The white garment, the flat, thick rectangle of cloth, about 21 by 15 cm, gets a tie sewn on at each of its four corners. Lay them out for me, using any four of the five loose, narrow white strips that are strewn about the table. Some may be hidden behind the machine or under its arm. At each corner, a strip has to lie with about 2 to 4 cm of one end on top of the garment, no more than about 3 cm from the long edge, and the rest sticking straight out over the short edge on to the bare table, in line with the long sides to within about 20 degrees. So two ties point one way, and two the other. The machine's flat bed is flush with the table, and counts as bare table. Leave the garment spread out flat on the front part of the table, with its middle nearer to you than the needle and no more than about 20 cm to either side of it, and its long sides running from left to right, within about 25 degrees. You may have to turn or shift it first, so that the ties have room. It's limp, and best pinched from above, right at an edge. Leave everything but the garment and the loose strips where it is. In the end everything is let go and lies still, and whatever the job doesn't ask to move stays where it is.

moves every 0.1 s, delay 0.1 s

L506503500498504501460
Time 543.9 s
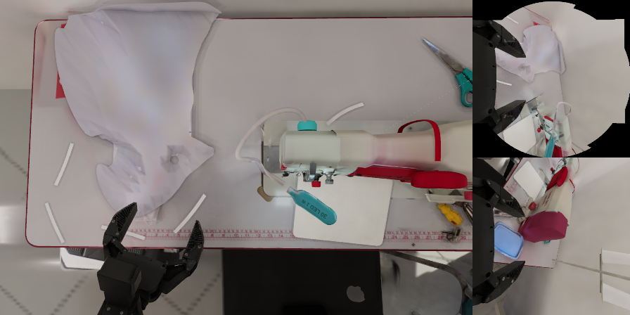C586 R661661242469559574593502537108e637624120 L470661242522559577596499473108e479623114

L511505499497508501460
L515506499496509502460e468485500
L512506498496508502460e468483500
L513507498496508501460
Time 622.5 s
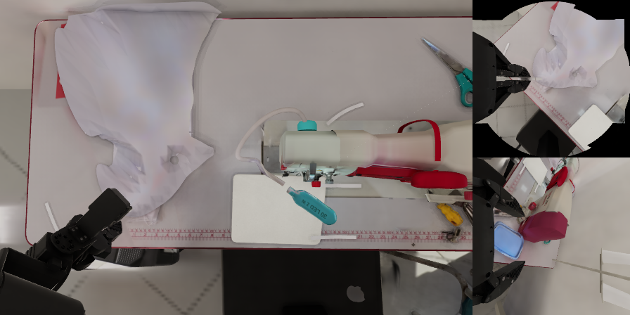C586 R661661242469559574593502537108e637624120 L435689229505599512569505428009e424585152

L513501496500505501492
L514501497500505501492e498494504
L514501499500505500492e498494506
L515501499500506500492
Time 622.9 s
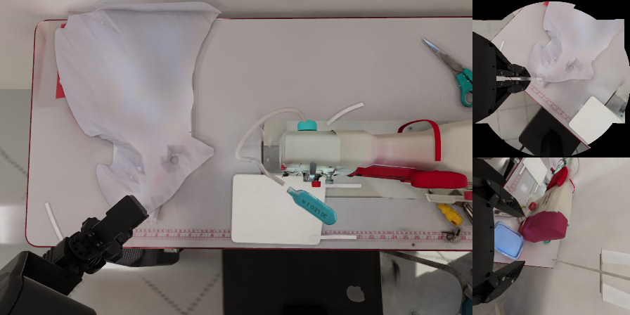C586 R661661242469559574593502537108e637624120 L441690228505599513564506423009e423584152

L515502500501506500492
L514502500501506500492
L514502501500505500492
L515501503501506500492
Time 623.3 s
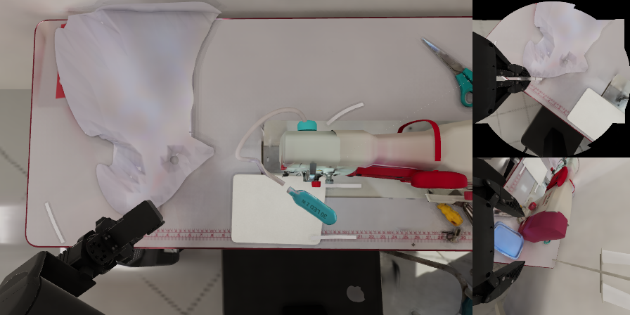C586 R661661242469559574593502537108e637624120 L446690228506599513558507419009e423583154

L515501503501506500492
L515502502501506501492
L513502503501505501492
L514501503501505500492
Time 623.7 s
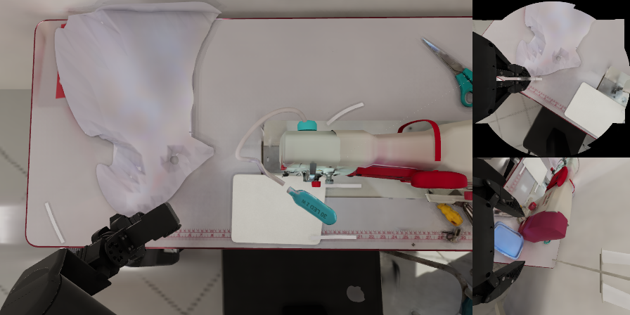C586 R661661242469559574593502537108e637624120 L452690230506599515551509414009e422584157

L513501504501506500492
L514502505501506500492
L514502505501506500492
L513502504501505500492
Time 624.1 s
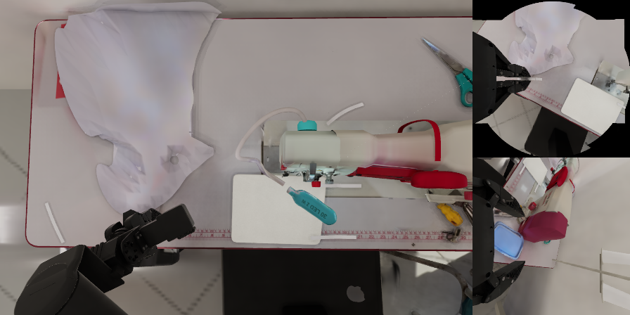C586 R661661242469559574593502537108e637624120 L457690232507598516544511411009e421584160

L513502505502505500492
L513501506502505500492
L514501506501505500492
L513502506501506500492e498499515
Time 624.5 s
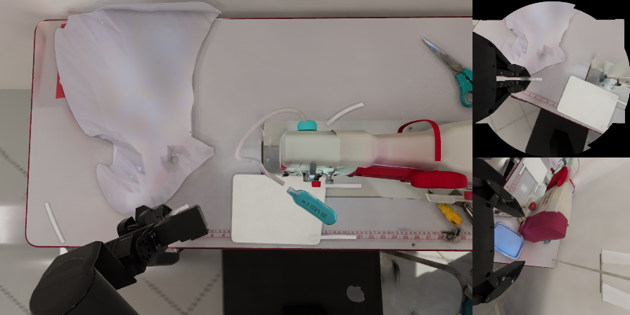C586 R661661242469559574593502537108e637624120 L463691234509598518538513408009e421585164

L512501506502505500492
L512502505502504500492
L513502506502505500492
L514502506501505500492
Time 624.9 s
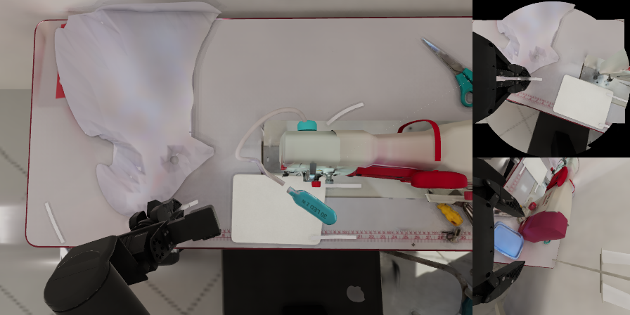C586 R661661242469559574593502537108e637624120 L468691237510597520531517406009e420585169

L513502506501505500492
L512501506502505500492
L512502507502505500492
L513503506502505500492
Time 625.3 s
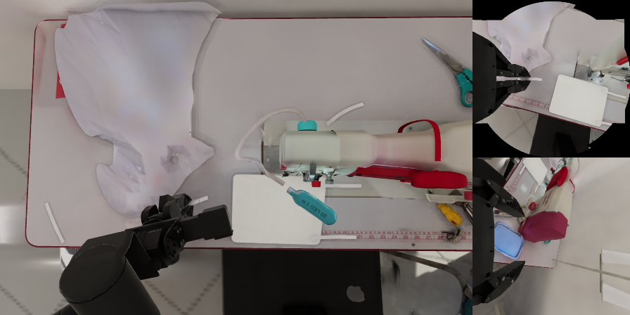C586 R661661242469559574593502537108e637624120 L473691240511597522524519405009e420586174

L513503507502504500492
L512503507502504500492
L511502507502504500492
L511503507502504500492
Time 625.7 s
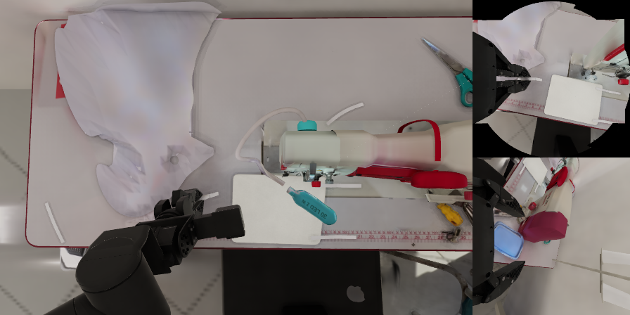C586 R661661242469559574593502537108e637624120 L478692243513596525519522404009e420587180

L512505507502505500492
L512505507503505501492
L511505507503504501492
L511505506502504500492
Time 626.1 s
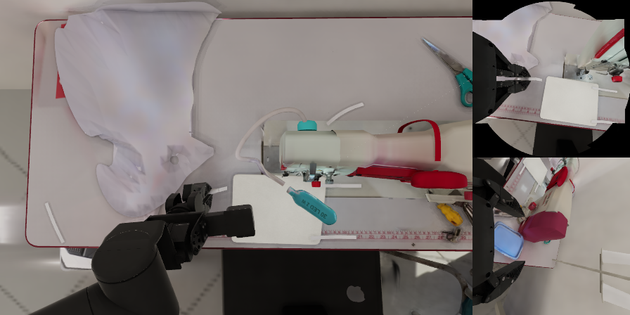C586 R661661242469559574593502537108e637624120 L483693246514595528513526404009e421589185

L509507506502504501492
L508509506503504502492
L508509504503504502492
L507509503502503501492
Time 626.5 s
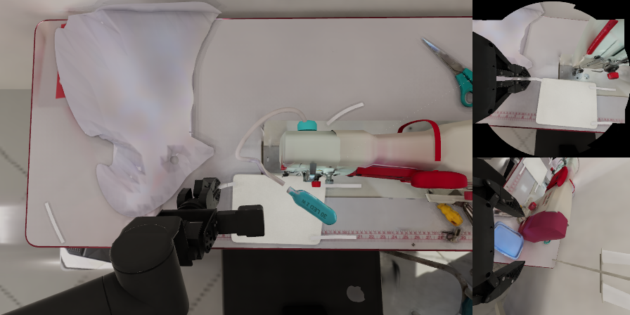C586 R661661242469559574593502537108e637624120 L487695249514594531507531405009e422591190

L507508503502502501492
L506507503502502501492
L504505500
L500506500
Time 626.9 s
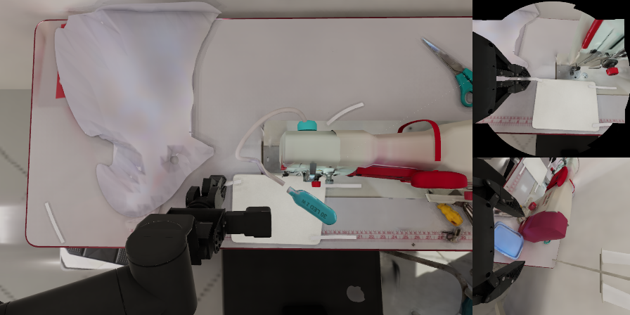C586 R661661242469559574593502537108e637624120 L489698251514593534503534406009e424592194

L499507500
L500508499e501507499
L500508498e501507499
L500508498
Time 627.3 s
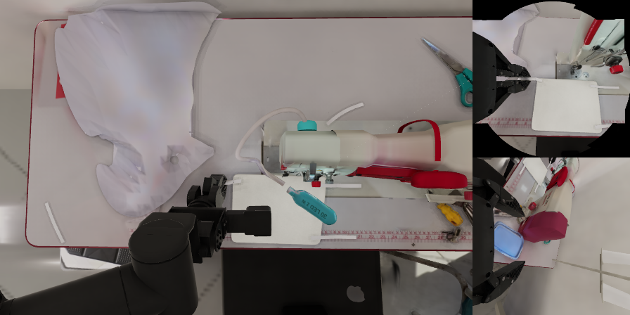C586 R661661242469559574593502537108e637624120 L489700251514593534503534406009e424594195

L500506499
L501506499
L500506498
L500506498
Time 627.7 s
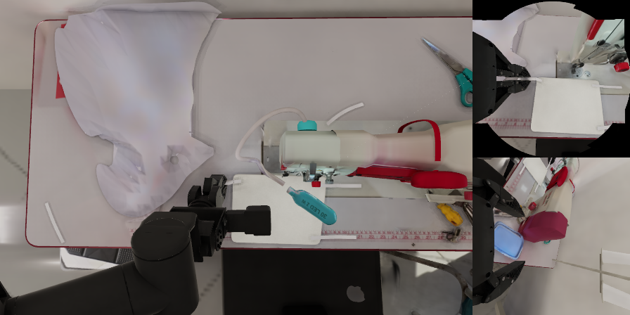C586 R661661242469559574593502537108e637624120 L489702251514593534503534406009e424595195

L500506499
L500507499
L500507498
L500507498
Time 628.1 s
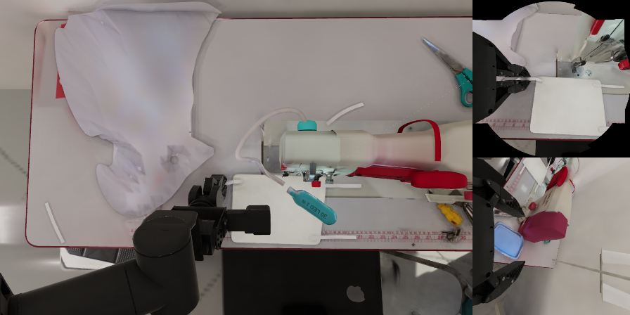C586 R661661242469559574593502537108e637624120 L489704251514593534503534406009e425596196

L501506498
L500505498
L500503498499500500514
L500502499499500500514
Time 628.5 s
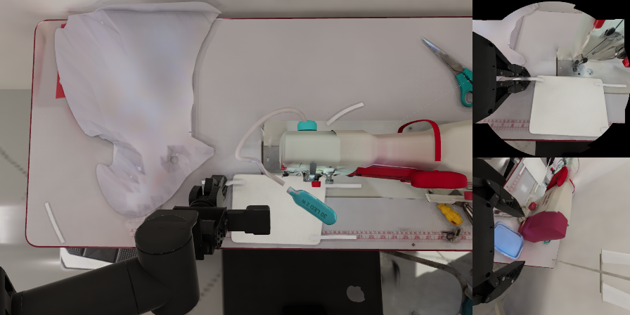C586 R661661242469559574593502537108e637624120 L489706251514593534503534406010e425596197

L500502499500500500511
L500501500500500500505
hold
hold
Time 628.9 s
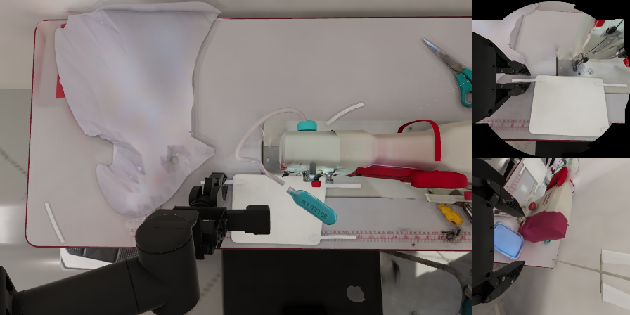C586 R661661242469559574593502537108e637624120 L489706251514593534503534406021e425596197

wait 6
L500494499
L500488498
L499485498
L499487500
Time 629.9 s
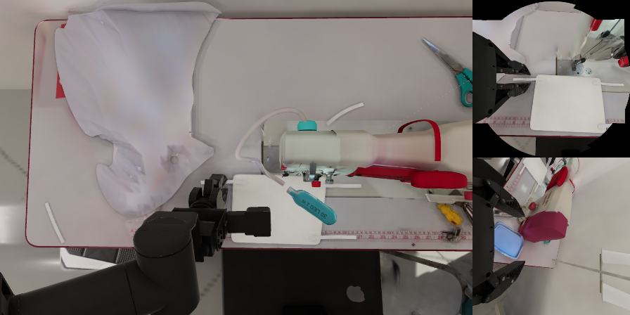C586 R661661242469559574593502537108e637624120 L490704249514593533503533406022e424595195

L493490499500502501514
L488493498500505501514
L485495496499505501511
L485496495498504501500
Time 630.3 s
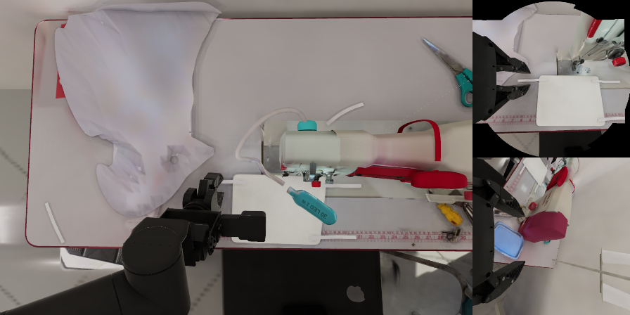C586 R661661242469559574593502537108e637624120 L487700248515594532498532405033e423593190

L486496497499504501500
L486496497500504501500
L485497496499504501500
L484497496499504502500
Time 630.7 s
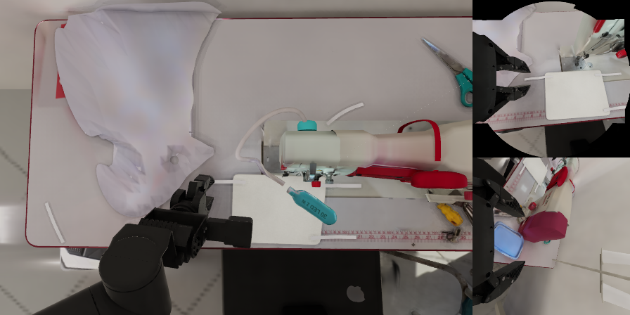C586 R661661242469559574593502537108e637624120 L482699247516594529491530405036e421590183

L484497496500503502500
L486498496500503501500
L486498496499503501500
L484498496499504501500
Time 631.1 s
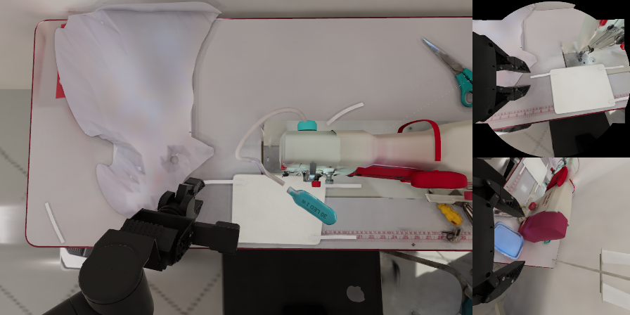C586 R661661242469559574593502537108e637624120 L477698245516595527485529405036e420588176

L484497497500504502500
L483498497500503502500
L486498496499503501500
L484498496499503502500
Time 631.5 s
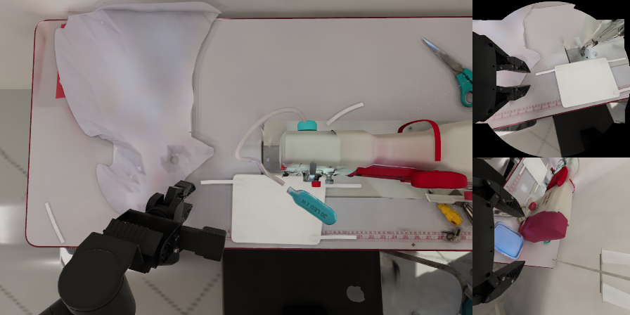C586 R661661242469559574593502537108e637624120 L471697243516596524479528406036e420586171

L484498497500504502500
L484499497500504501500
L483499496499503502500
L484499497499503502500e500492496
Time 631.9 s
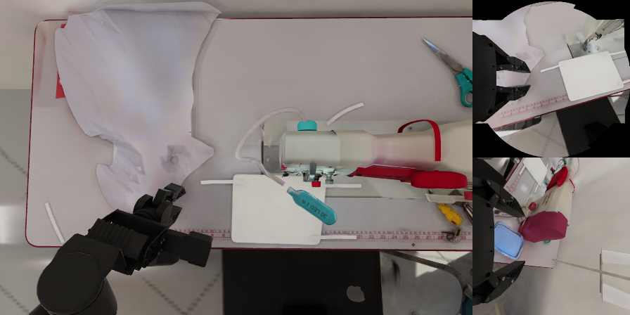C586 R661661242469559574593502537108e637624120 L466697241516596523473526407036e420584167

L486499497499504501500e500492497
L484499496499504502500
L482499495499503502500
L484499496500504502500
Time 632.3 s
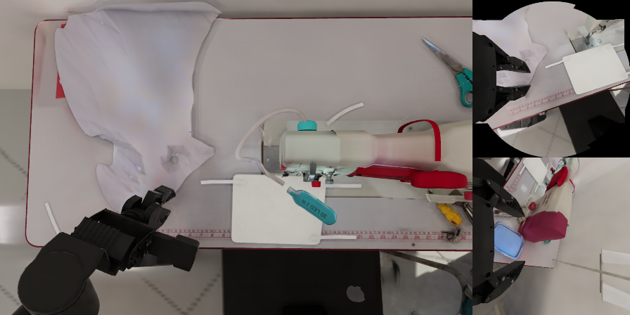C586 R661661242469559574593502537108e637624120 L460696240516597520468524409036e420582166

L484499497500504502500
L485499496499503502500
L483500497499503502500
L484500497499504502500
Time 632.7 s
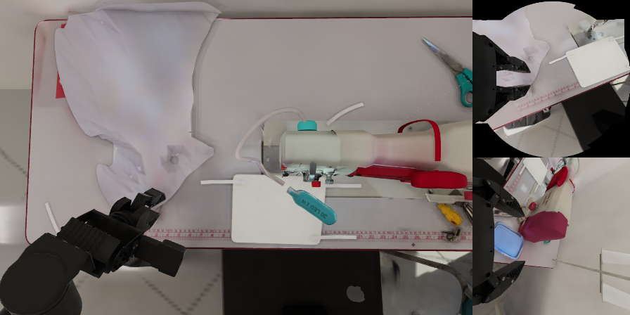C586 R661661242469559574593502537108e637624120 L455696239515597518462523410036e421581164

L483499497499504502500
L484499497500504502500
L484500497500504502500
L484500496499504502500
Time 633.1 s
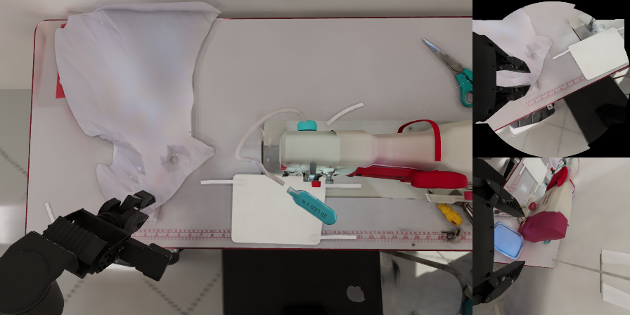C586 R661661242469559574593502537108e637624120 L449696237514598516456521413036e421580163

L483499497499504502500
L483499497499504502500
L484500497500503502500
L484500497500503502500
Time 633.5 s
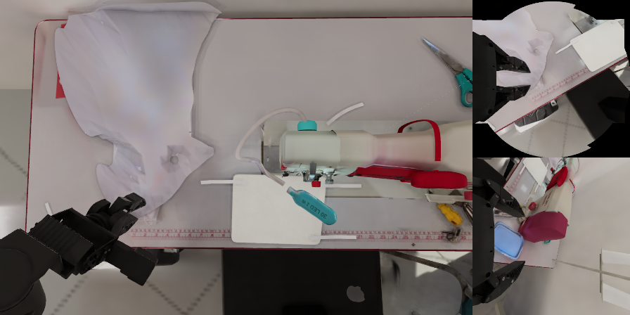C586 R661661242469559574593502537108e637624120 L443696236513598514450519415036e421579163

L484500496499504502500e499495504
L483500497499504502500e499495505
L484500497499505502500
L485500497499504502500
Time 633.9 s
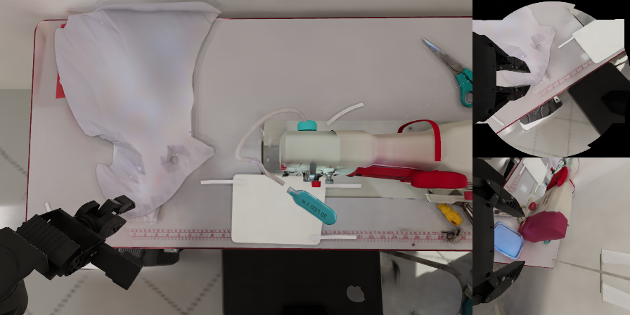C586 R661661242469559574593502537108e637624120 L437696235512599512445517418036e421578164

L486500498500504502500
L485501498500504502500
L484500498499504501500
L484500498499504501500
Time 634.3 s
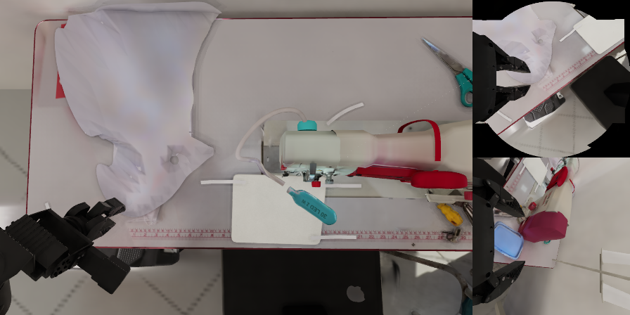C586 R661661242469559574593502537108e637624120 L432696233511599511440515421036e421578164

L485500498500504502500
L486500498499504502500
L485500498499504502500
L484500498500504502500
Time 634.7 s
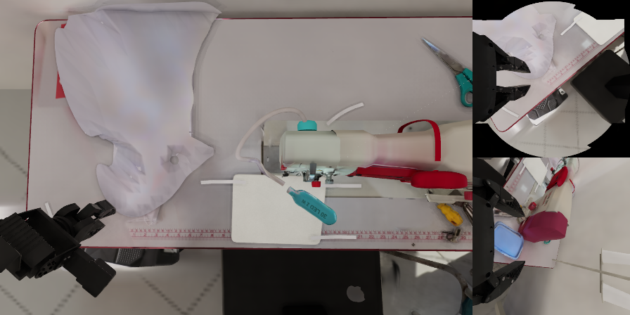C586 R661661242469559574593502537108e637624120 L426697232510599509435513425036e420579166

L484500497500504502500
L486500498499504502500
L486500499499504502500
L485501499499505502500
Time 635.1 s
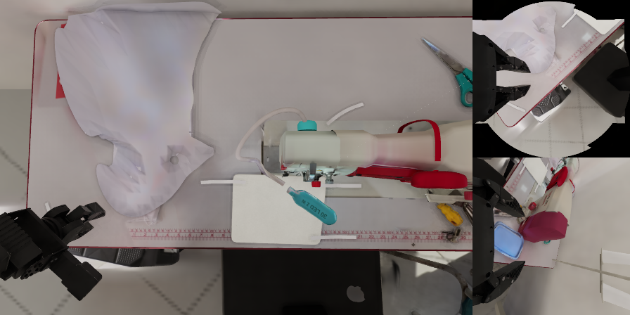C586 R661661242469559574593502537108e637624120 L421697231508599507431511429036e420579167

L484500498499505502500
L484500498500504502500
L485500499500503501500
L486500499499504501500
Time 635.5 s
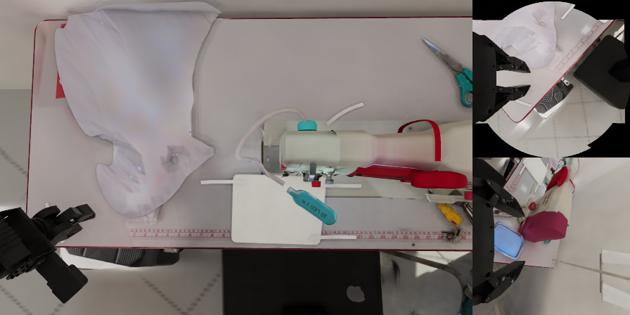C586 R661661242469559574593502537108e637624120 L415697230506600506426508433036e420580169

L485500499499505502500
L484500499500504502500
L484500499500504502500
L486500499499504502500
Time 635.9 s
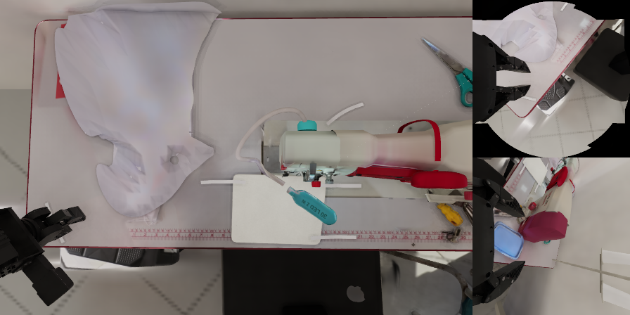C586 R661661242469559574593502537108e637624120 L409697229504600504422506438036e420581171

L487499500499504501500
L487499500500504501500
L486500500500503502500
L488500499500503502500
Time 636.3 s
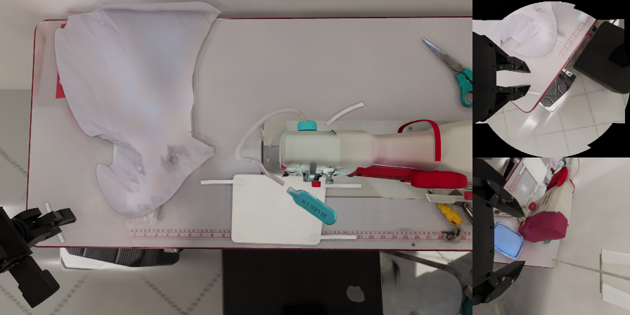C586 R661661242469559574593502537108e637624120 L404698229503600503418504443036e420582173

L490500500500503501500
L491500500499503501500
L492500501
L493500501500502501500
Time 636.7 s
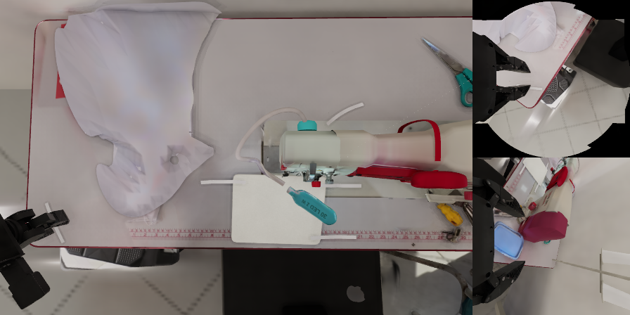C586 R661661242469559574593502537108e637624120 L400698228502600501416502446036e420583175

L492500500
L494500500500502501500
L494500500500503501500
L495500501
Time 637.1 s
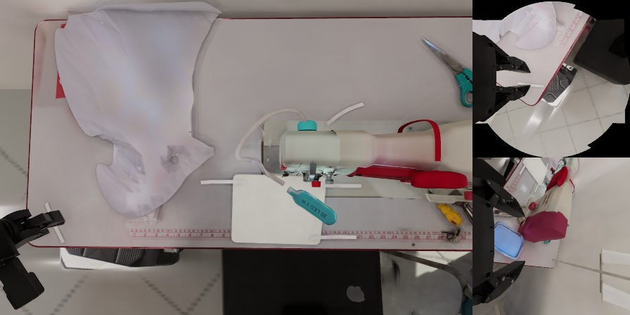C586 R661661242469559574593502537108e637624120 L397698228501600501414501448036e420583176

L494500501500502501500
L494501500
L495501500500502501500
L495501500
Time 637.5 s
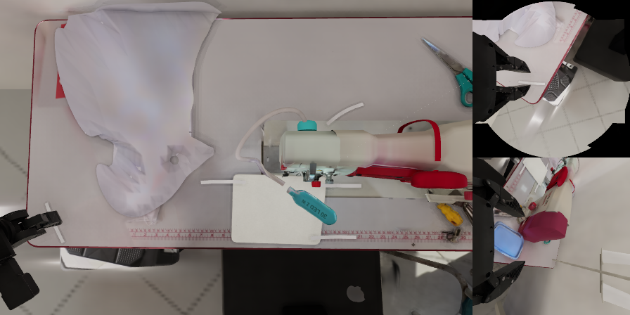C586 R661661242469559574593502537108e637624120 L395699228500600501413500451036e420584177

L495500500499502501500
L494500500
L494500501
L494501500500502501500
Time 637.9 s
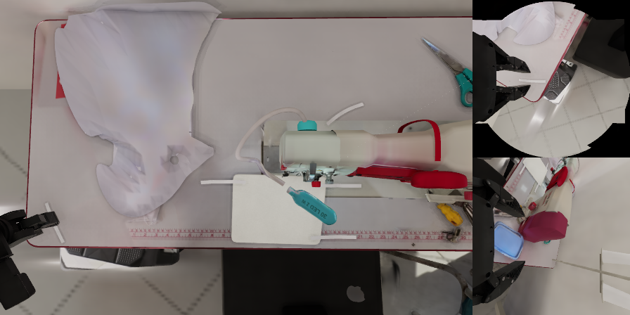C586 R661661242469559574593502537108e637624120 L394699227499600500412499452036e420584178

L496500500
hold
hold
hold
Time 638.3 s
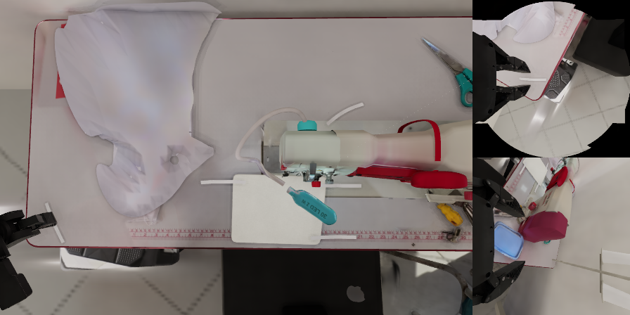C586 R661661242469559574593502537108e637624120 L392699227498600500411498454036e420585178

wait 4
L499506500
L498512500
L498516499499501499500
L498516498
L498512498
